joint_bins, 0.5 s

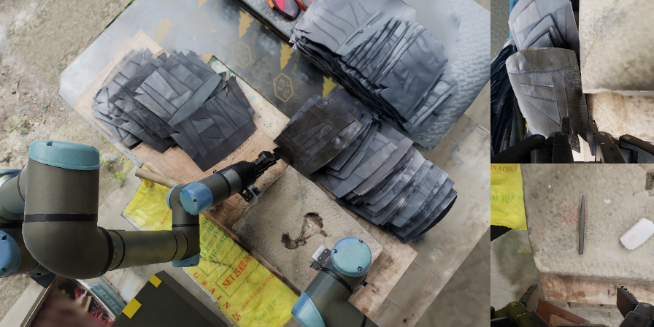R joints 83 -89 123 -116 -111 93, 399 -397 125, -16 -33 -93, 98 -16 -12, 87. L joints 35 -47 112 -208 -65 -117, 605 -51 61, 75 -34 -56, -57 8 -82, 22. Camera 377 -98 1136, 16 10 -98, 55 -84 0

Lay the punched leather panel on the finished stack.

128 128 128 128 128 128 255 127 112 134 141 128 125 187
